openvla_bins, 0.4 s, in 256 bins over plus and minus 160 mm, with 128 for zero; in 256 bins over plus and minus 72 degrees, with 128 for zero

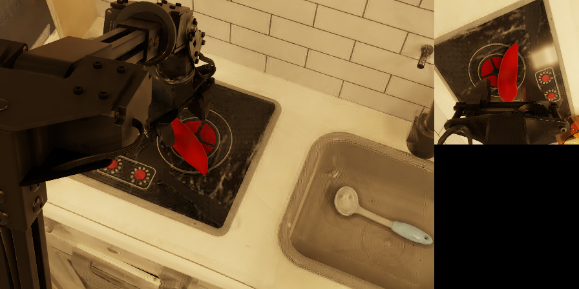R -41 -27 681, 0 50 86, -70 61 -36, 41. Camera 632, 0 -50 -86

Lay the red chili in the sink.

128 133 131 128 128 128 197
